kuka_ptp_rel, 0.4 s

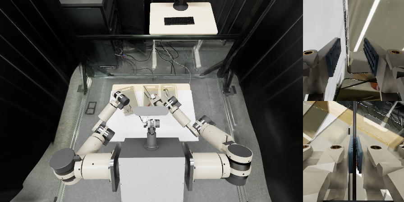R joints 2 110 55 -44 -3 43 10, 611 9 120, 71 31 -64, 50 -85 14, 4. L joints -23 108 -53 -46 -34 98 -150, 495 184 101, 9 -19 -98, 96 29 4, 31. Camera -92 -6 1303, 48 1 -87, 0 -100 -1

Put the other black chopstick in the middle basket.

R: PTP_REL {A1 -0.47, A2 0.61, A3 0.79, A4 3.71, A5 -1.41, A6 -3.74, A7 0.26}
R: GRIP(0.0)
L: GRIP(32.2)
